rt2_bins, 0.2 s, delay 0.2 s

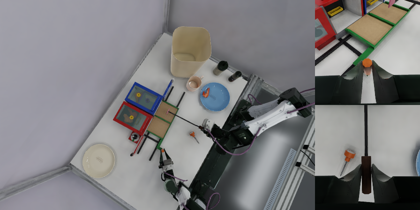R 187 -68 99, 74 6 -67, 9 -100 1, 18. L 319 172 63, 71 -68 -14, -69 -72 0, 16. Camera 405 95 986, 10 -15 -98, -84 -54 0

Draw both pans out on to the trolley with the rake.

0 137 128 128 128 128 127 255 128 128 128 128 128 128 228
